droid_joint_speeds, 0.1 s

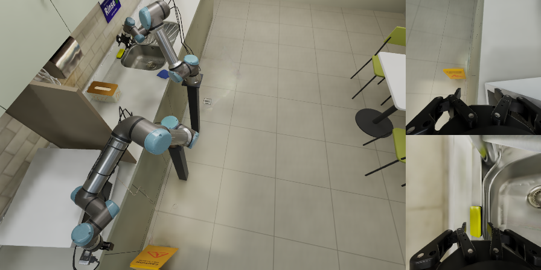R joints 59 -59 103 -162 -73 -118, 714 -497 82, 53 1 -85, -85 -1 -53, 58. L joints 159 -57 80 -126 -94 153, 157 1049 139, 14 19 -97, 98 9 16, 87. Camera -353 928 1293, 10 -47 -87, -98 -21 0

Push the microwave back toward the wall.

[0.00, 0.00, 0.00, 0.00, 0.00, 0.00, 0.34, -0.01, 0.00, -0.01, 0.01, 0.00, 0.00, 0.00]
